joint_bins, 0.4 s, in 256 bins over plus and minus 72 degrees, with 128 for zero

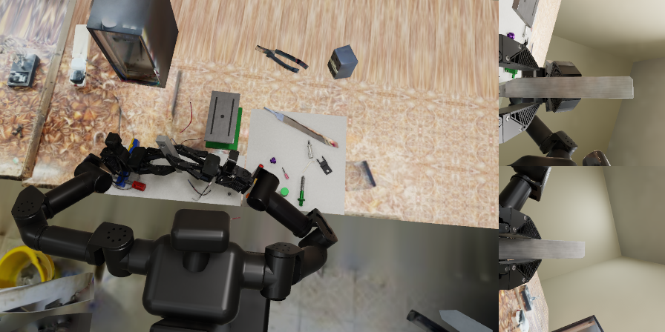R joints -27 -32 47 -128 -62 11 14, 336 154 241, 17 94 28, 96 -9 -28, 26. L joints -58 86 -88 -117 94 -23 -68, 321 150 188, -1 -96 27, -96 9 28, 45. Camera -20 -146 1445, 28 3 -96, 13 -99 0

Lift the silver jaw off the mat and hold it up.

128 128 128 128 128 128 128 0 128 128 128 128 128 128 128 2
